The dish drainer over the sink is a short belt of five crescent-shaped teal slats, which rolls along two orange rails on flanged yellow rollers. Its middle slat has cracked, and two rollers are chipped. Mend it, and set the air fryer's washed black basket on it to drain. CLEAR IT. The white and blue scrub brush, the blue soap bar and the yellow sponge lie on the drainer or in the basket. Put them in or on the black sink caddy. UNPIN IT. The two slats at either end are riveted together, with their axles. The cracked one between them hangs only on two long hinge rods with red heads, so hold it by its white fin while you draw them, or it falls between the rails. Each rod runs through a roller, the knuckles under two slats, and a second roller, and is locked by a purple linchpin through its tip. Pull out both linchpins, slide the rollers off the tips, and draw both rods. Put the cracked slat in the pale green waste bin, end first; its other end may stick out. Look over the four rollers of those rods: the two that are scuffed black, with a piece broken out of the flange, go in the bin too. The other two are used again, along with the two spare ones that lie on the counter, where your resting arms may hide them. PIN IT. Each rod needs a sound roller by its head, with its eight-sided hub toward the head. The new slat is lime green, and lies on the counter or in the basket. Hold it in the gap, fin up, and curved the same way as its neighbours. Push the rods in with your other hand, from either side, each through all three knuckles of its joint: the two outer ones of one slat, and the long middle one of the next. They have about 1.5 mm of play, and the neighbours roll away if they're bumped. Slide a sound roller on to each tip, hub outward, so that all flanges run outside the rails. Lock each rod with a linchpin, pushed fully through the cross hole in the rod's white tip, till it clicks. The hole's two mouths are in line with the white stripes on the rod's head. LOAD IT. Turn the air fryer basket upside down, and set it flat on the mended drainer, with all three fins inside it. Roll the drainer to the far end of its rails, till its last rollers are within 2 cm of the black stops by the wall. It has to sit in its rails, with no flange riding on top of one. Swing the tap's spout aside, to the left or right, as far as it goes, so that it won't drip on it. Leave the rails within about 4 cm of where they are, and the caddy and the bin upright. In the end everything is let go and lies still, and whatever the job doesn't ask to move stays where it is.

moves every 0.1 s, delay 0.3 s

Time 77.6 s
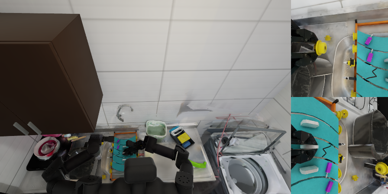C546 R458816373430571493491500600008e574746336 L400789392477594526506529404020e375726303

L465519540499498507490
L469535528498498508490
L472545521498499508490
L476557512497499507490
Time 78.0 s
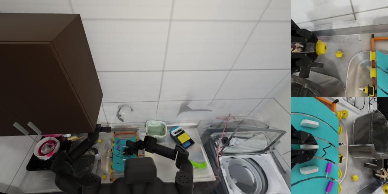C546 R458816373430571493491500600008e574746336 L384792411467591524506527404020e382729314

L477563507497499507490
L482559503496499506490
L486551501497499505490
L492532503499500504490
